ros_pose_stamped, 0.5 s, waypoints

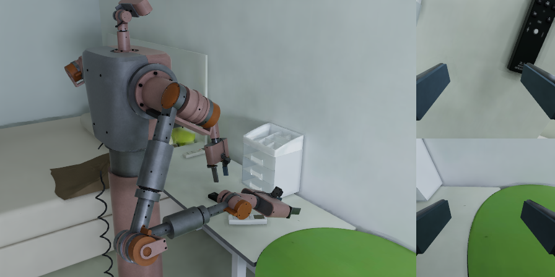R 361 -420 165, 92 0 -39, 0 -100 0, 78. L 436 42 75, 4 -20 -98, -92 -38 4, 78. Camera -546 -1219 837, 55 76 -34, 81 -59 0
right_pose: {position: {x: 0.3609, y: -0.4200, z: 0.1649}, orientation: {x: 0.832, y: -0.002, z: 0.554, w: 0.001}}
right_gripper: {position: 0.0780}
left_pose: {position: {x: 0.4362, y: 0.0423, z: 0.0751}, orientation: {x: 0.828, y: -0.551, z: 0.073, w: 0.073}}
left_gripper: {position: 0.0780}

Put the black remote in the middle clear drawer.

right_pose: {position: {x: 0.3609, y: -0.4200, z: 0.1649}, orientation: {x: 0.832, y: -0.001, z: 0.555, w: 0.001}}
left_pose: {position: {x: 0.3873, y: -0.0464, z: 0.0545}, orientation: {x: 0.737, y: -0.663, z: 0.097, w: 0.086}}
